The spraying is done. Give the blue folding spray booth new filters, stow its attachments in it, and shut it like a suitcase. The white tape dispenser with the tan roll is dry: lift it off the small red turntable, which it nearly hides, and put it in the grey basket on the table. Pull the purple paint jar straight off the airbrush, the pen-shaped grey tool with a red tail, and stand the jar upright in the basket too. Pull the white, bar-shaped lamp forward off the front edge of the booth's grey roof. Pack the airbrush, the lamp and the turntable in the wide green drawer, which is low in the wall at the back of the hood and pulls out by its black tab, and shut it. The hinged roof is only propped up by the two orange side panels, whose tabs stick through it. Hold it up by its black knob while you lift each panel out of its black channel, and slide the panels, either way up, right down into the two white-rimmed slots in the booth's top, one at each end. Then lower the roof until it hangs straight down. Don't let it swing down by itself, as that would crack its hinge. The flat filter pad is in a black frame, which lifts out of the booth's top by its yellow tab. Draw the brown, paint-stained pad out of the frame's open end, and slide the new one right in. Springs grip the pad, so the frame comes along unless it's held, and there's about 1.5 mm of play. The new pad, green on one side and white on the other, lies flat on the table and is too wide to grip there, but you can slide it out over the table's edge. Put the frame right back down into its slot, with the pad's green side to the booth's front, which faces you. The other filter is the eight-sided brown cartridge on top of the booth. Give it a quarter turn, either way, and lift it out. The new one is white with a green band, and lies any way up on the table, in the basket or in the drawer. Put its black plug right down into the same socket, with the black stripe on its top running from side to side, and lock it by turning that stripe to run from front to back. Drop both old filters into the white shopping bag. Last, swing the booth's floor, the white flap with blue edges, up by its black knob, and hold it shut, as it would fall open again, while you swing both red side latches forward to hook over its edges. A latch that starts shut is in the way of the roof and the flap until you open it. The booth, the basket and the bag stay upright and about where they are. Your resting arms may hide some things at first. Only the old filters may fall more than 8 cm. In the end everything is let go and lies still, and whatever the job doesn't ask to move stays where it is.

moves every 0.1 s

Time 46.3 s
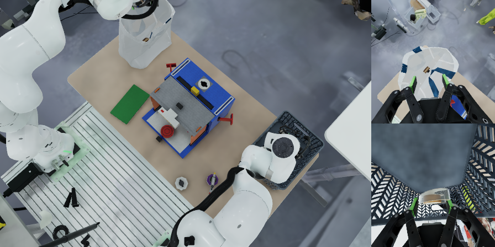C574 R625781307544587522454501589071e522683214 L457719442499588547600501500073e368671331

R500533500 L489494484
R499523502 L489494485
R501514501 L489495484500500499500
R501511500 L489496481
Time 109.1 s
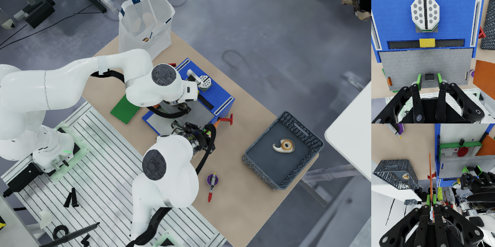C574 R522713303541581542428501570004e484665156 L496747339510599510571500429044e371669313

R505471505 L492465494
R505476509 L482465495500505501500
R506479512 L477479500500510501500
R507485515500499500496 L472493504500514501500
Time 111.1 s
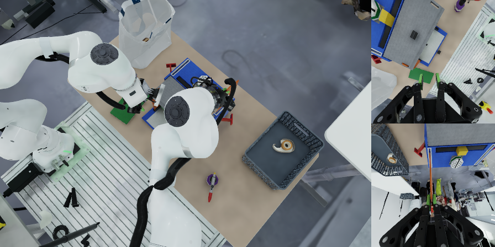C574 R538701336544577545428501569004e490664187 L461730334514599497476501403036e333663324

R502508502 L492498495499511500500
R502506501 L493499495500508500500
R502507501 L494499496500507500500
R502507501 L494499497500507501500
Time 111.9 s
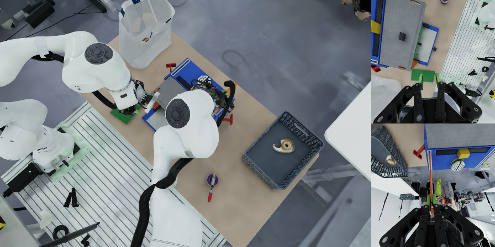C574 R538706336544577545428501569004e490664187 L458729331513599495458501409036e329664325

hold
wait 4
R501501500501500499496
R501503500
R501504499
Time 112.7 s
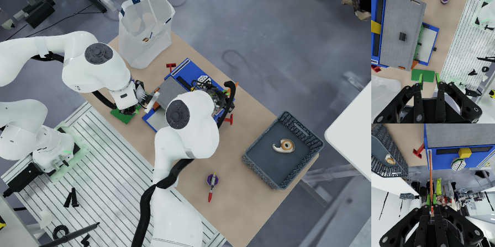C574 R539707336545576546428501569004e490664188 L458729331513599495458501409036e329664325

R500502499
R500503499
R499506499
R498504498
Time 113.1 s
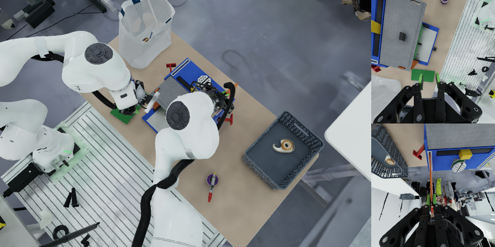C574 R539709336545576546428501569004e490664188 L458729331513599495458501409036e329664325

R497501496
R499500498499501502496
R503502502497501503496
R505502505496500503496
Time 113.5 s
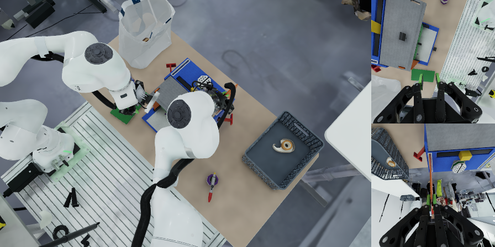C574 R539710336544578544428501570004e490664188 L458729331513599495458501409036e329664325

R504502506497499503496
R503502504498500503496
R504503503498500502496
R502502503
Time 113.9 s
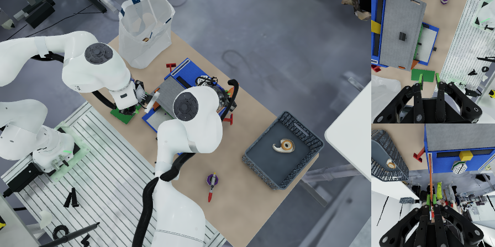C574 R541711338541581542428501570004e491665192 L458729331513599495458501409036e329664325

hold
hold
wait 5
R500515500
R500530500
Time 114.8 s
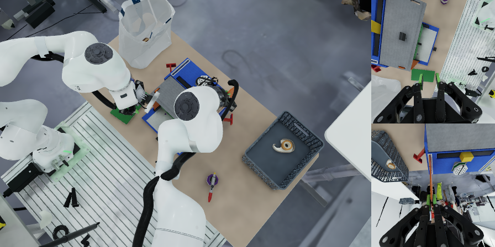C574 R541714338541581541428501570004e492665192 L458729331513599495458501409036e329664325

R500539501
R500535500
R501532499
R501534500
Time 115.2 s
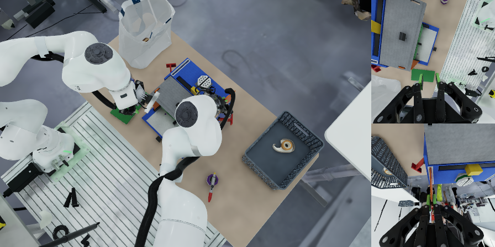C574 R541730338541581541428501570004e492665194 L458729331513599495458501409037e329664325

R501535501
R500534500500500500496
R500526499
R500520500
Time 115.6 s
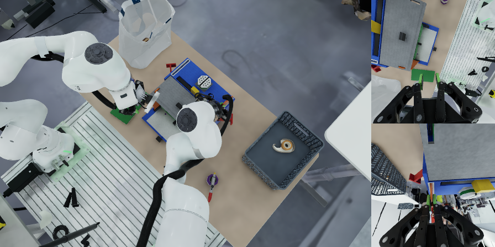C574 R541742338541582541428501569004e493666197 L458729331513599495458501409037e329664325

R500508500500500500521
R501503500500500500521
R501500500500500500519
R500501500500500500510
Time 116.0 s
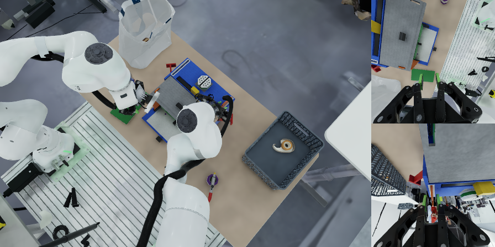C574 R541743338541582541428501569024e493666197 L458729331513599495458501409037e329664325

hold
hold
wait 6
R496486495
R492472491
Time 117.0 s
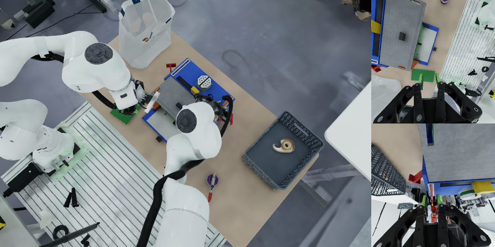C574 R540740337541581542428501569025e493666196 L458729331513599495458501409037e329664325

R492471490
R495481488499504501500 L498500495501506501500
R499488487499507502500 L495499490502513502500
R504491480499513502500 L494499486502517503500
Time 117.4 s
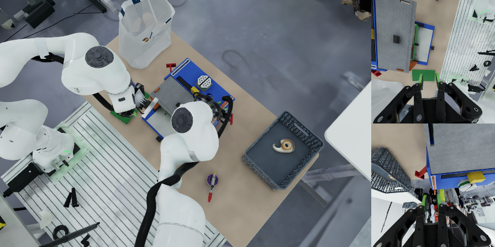C574 R539733333542582539432500573025e491664191 L457729329511599495450501414037e329664326

R507496475499517503500 L494498487502518503500
R509502475498518502500 L494498486502518502500
R509502475498518502500 L494498486503518502500
R509499474498518502500 L493499486503518503500
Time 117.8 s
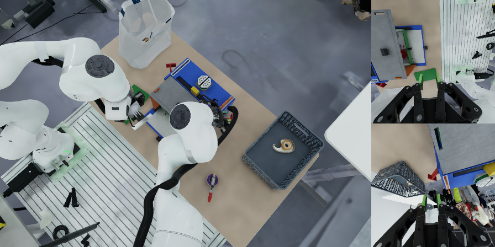C574 R543732321548585523457499590025e490664188 L453729322505600496425502433037e330664326

R509499475499518503500 L494499486503519503500
R510500475499518503500 L496498486503519502500
R508501475499518503500 L496499486503518502500
R507501475499518503500 L498499487503518502500
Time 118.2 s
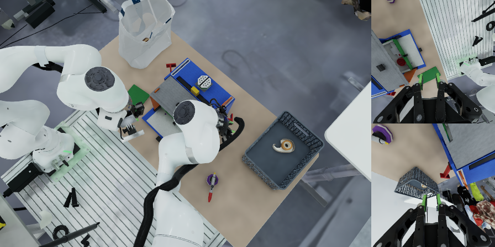C574 R548733310549587509484499599025e490664187 L451728316502600500410501457037e331664326

R507501475498518503500 L500499487503518502500
R507502475498518503500 L504498486503519501500
R505504477499518502500 L506499486504519501500
R503508477500518502500 L508499487504518501500
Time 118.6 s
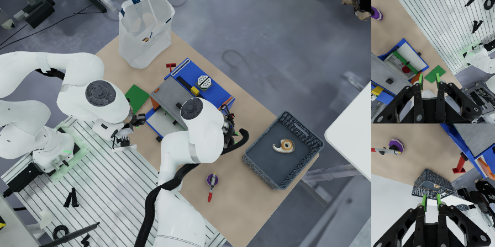C574 R551734299547588495512500599025e490664187 L453728310501600505401501485037e333663325

R503509476500519502500 L509499486504518501500
R502511475500519502540 L510498486504518500500
R501511476500518501540 L510498487504518500500
R499513476500518501539 L511499487503519500500
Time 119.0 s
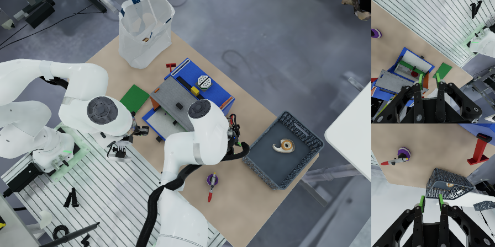C574 R552739289542589482539500592041e491664187 L456727304502599510401501513037e337663323

R500512475500518501531 L512500486503519500500
R500511475500518502522 L512500486504518499500
R500511475500518502514 L512499486504518499500
R498513477500518501505 L512499486503519499500
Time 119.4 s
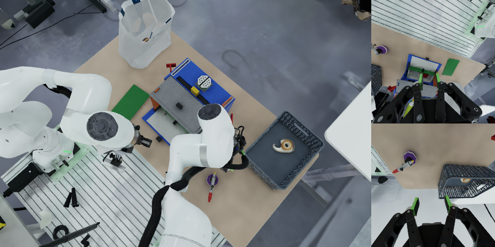C574 R553744278535589471563500577068e491664187 L461727297507599514408500540037e340663320

R497515479500518501500 L514499486503519498500
R494517482499518501500 L515499486503518497500
R493518485499518501500 L515500486502518498500
R489521490498518500500 L515500486502519498500
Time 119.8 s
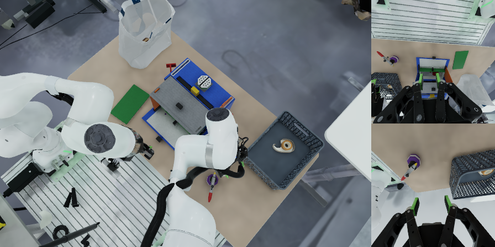C574 R551752271525589462582501557068e493664189 L466726291514598515424501564037e342663319

R487522492498518500500 L516499486502519497500
R486523493498518500500 L516499486503518497500
R487522494498518500500 L515500487503518498500
R492513496499510500500 L510501492501511499500
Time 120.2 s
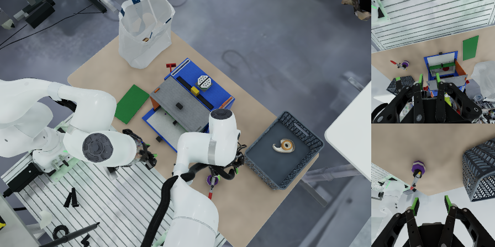C574 R546761268516588454594501534068e495665194 L472726285521597514443500582037e344663317

R493511498499508500500 L509500494500508498500
R491510497499510500500 L509500493501511498500
R491514496498510501500 L508501490501511499500
R495510498499507500500 L506501494501507499500
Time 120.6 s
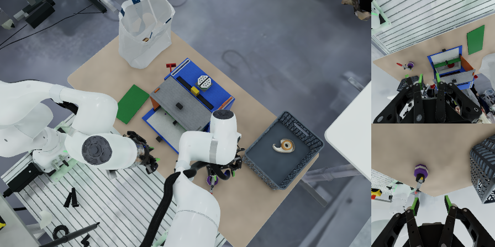C574 R543766266510587451598501522068e496666197 L475726282525596513454500589037e345663317

R495506499500506500500 L507500496500505499500
R494505499500505500500 L505500496500505499500
R495507498499505501500 L505501495500505500500
R496507498499505501500 L505501495501505500500
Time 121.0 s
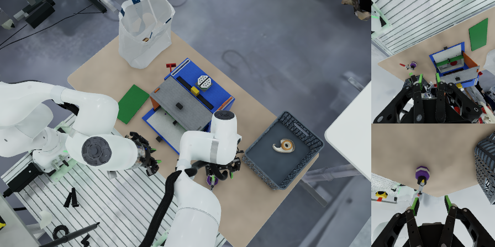C574 R541769266507586450599500514068e496667198 L477725281527596512461500592037e345663316

R496506499500505501500 L506501496501505499500
R495505499500504500500 L505501496500505499500
R496503499 L503501498500503500500
R498501500
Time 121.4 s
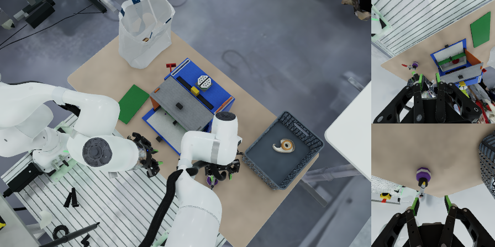C574 R540771265505586449600500509068e497667199 L478725280528595511466499594037e346663316

hold
hold
hold
hold
hold
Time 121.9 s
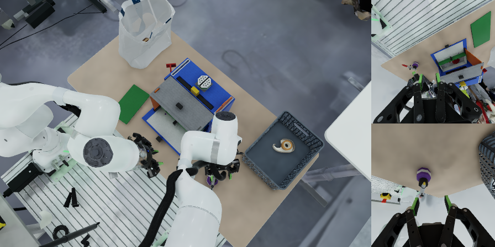C574 R540771265505586450600500509068e497667199 L478726280528595511466499594037e346663316

hold
hold
hold
R497507503500506500500
R494514506500511500500
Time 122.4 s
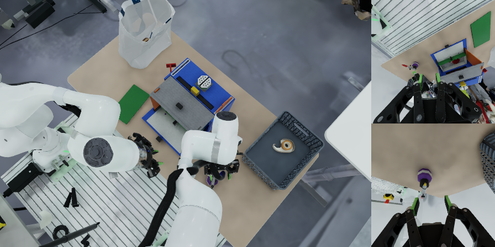C574 R539772266502586449600500503068e497667200 L478726280528595511466499594037e346663316

R492521509500514501500
R491522511500515500500
R492521509500514500500
R492521507500513500500
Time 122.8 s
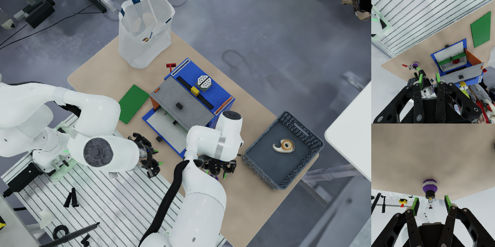C574 R535781269490586450598500482068e500670206 L478726280528595511466499594037e346663316

R494522499500508500500
R496522493500503500500
R497523489
R498523489
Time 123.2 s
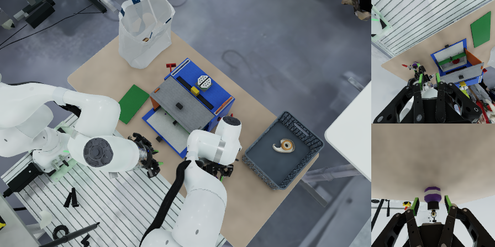C574 R533791267488586450597501477068e501671208 L478726280528595511466499594037e346663316

R499514493501500500460
R500505498501500500460
R501498501501500500460
R500499500500500500460
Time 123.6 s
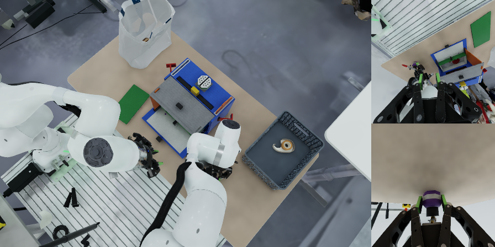C574 R533793266488586451597501477050e502671208 L478726280528595511466499594037e346663316

R500500499500500500460
R500499499500500500460
R500499500500500500460
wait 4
R499485500
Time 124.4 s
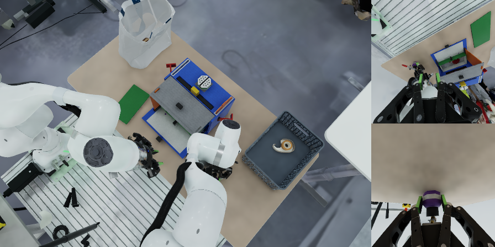C574 R533792266488586450597501477050e501671207 L478726280528595511466499594037e346663316

R498469500500501500490
R492464501500506500490
R485472502500511500490
R479483504500514500490
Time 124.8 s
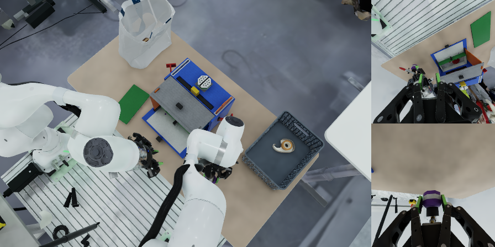C574 R529780266482586452594501466050e499668202 L478726280528595511466499594037e346663316

R476483505500516500490
R473480504500517500490
R474481504500517500490
R474482504500517500490
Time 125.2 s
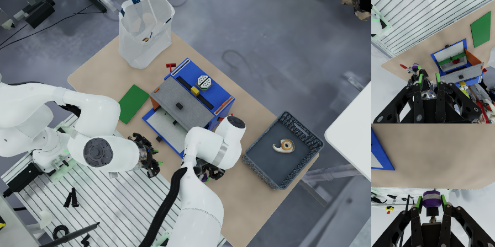C574 R518771268471586458582500443050e497666197 L478726280528595511466499594037e346663316

R474482504500518500490
R473482505500518500490
R473482505500517500490
R471483509500516501490
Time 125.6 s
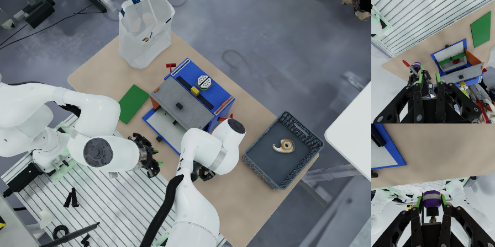C574 R507763270461586467565500424050e494664190 L478726280528595511466499594037e346663316

R471483512500516501490
R480490509500511500490
R481491511500509500490
R478491514500510500490
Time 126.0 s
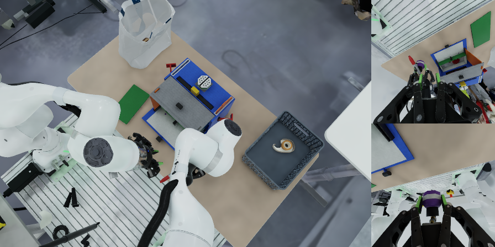C574 R499759274456586473552499415050e492664186 L478726280528595511466499594037e346663316

R477489515501510500490
R484492510500507499490
R489495508500505500490
R490496509500504501490
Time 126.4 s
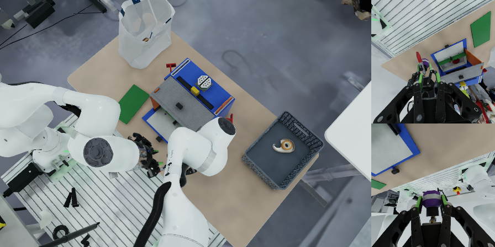C574 R491755279454586478542499409050e490663185 L478726280528595511466499594037e346663316

R490496509500504500490
R492497507500504500490
R493498506501503500490
R494497505501503500490
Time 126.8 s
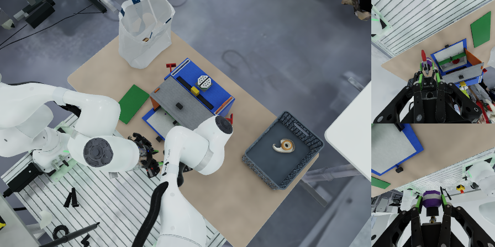C574 R488753281453586481538500407050e490663185 L478726280528595511466499594037e346663316

R494497505
R493498505500502500490
R495498505500503500490
R498499504
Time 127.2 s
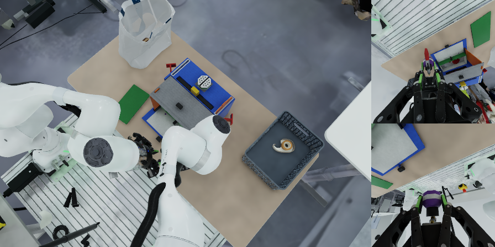C574 R486752283453586482535499406050e489663184 L478726280528595511466499594037e347663315

R499500502
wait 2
L505514500500499499500
L511528501500498499500
L511527500
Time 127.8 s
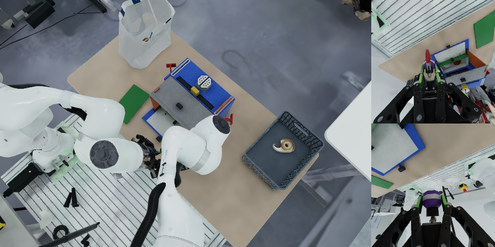C574 R486752283453586482534500406050e489663184 L481733280528595511464499593037e348663314

L509522501500499499500
L507521502
L506518503499499500463
L504507500499500500463
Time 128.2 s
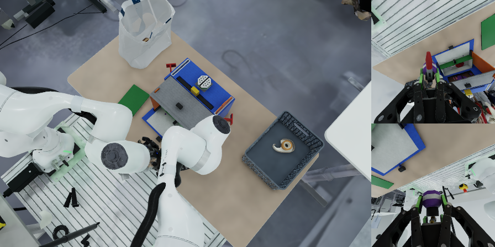C574 R485752283453586482534500406050e489663184 L484741280528595511463500593029e351663312

L499496499500500500466
L498498500500500500475
L499500499500500500484
L500500499500500500486
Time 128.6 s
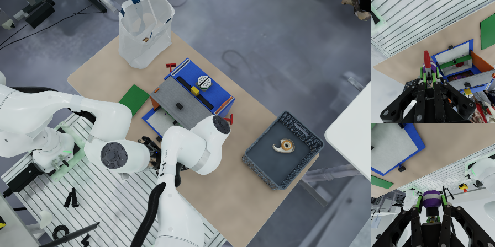C574 R485753283453586482534500406050e489663184 L483740281528595511463500593014e351663312

L500500499500500500486
L500500499500500500486
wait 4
R500502501 L500497499
R500504501 L499494499
R501506501 L500490499
R501509500 L500488499
R502511500 L501486499
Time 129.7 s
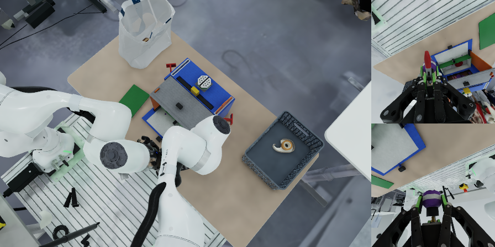C574 R485753283452586483534500406050e490663184 L483739281528595512463500593014e351663312

R501512500 L500487499
R517513502 L490480495
R532515503 L479474491
R538514504 L473476491499499499490
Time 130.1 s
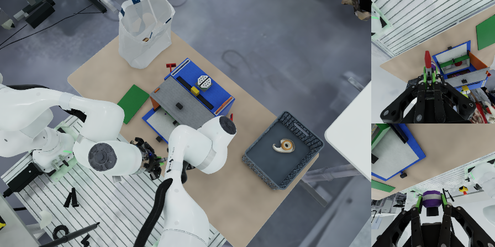C574 R493757284453586483534500406050e492664187 L477731277529595510463501593014e347663315

R529501500499498501490 L482495506501495498490
R528497499 L491503510500493497490
R535499499 L488499509500493497490
R526502498 L490497508500496498490
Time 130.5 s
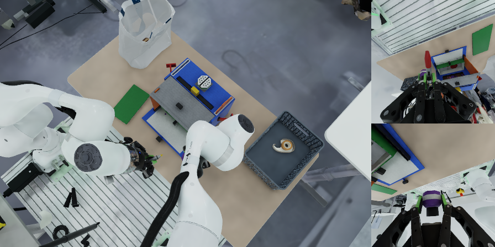C574 R506757285453586483535500406050e495665192 L472730279531594512455503589014e341663319

R523499498499498501490 L492502512501494498490
R526498498499497500490 L493505515500490496490
R537498498 L491505518500489495490
R525499498499498501490 L493503514500493497490
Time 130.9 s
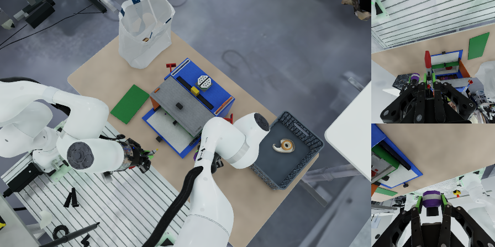C574 R519756285453586482537500407050e499667197 L469732284533593516444506583014e336663322

R522498499 L494503513500493497490
R527498499499498500490 L494504513500490496490
R537498498499498501490 L490505517500489495490
R525499497 L493503513500493497490
